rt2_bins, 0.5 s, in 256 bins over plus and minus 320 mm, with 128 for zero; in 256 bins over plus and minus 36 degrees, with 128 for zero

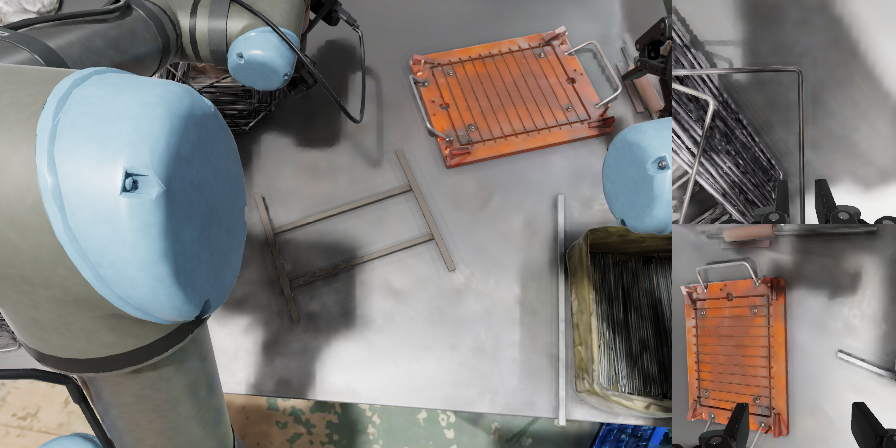R 480 -320 265, 38 3 -93, -89 -27 -37, 70. L 629 161 86, 13 13 -98, -58 -80 -18, 20. Camera 64 -12 775, 41 8 -91, 9 -99 -4

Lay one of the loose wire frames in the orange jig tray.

0 128 128 128 128 128 128 50 129 127 125 128 128 128 197
